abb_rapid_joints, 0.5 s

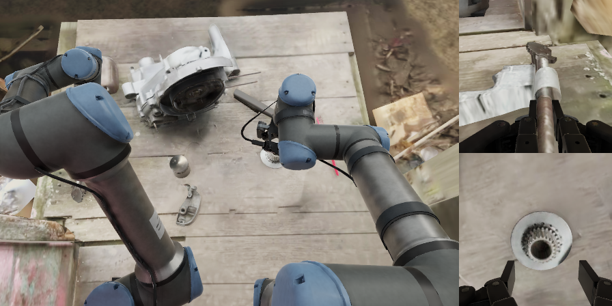R joints 87 -87 125 -128 -90 -168, 439 -145 85, 0 0 -100, 26 97 0, 64. L joints -65 -131 -85 -110 117 196, 418 444 40, -86 9 -50, 11 99 0, 17. Camera 72 1 979, 35 0 -94, 0 -100 0
T_ROB_R: MoveAbsJ [87.5,-87.1,124.8,-127.5,-89.8,-168.1], vmax, fine, tool0;
T_ROB_R: g_MoveTo 63.9;
T_ROB_L: MoveAbsJ [-65.0,-130.9,-84.9,-110.3,116.9,196.5], vmax, fine, tool0;
T_ROB_L: g_MoveTo 16.9;

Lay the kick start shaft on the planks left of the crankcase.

T_ROB_R: g_MoveTo 64.0;
T_ROB_L: MoveAbsJ [-65.9,-136.6,-80.4,-115.7,118.1,193.2], vmax, fine, tool0;
T_ROB_L: g_MoveTo 0.1;
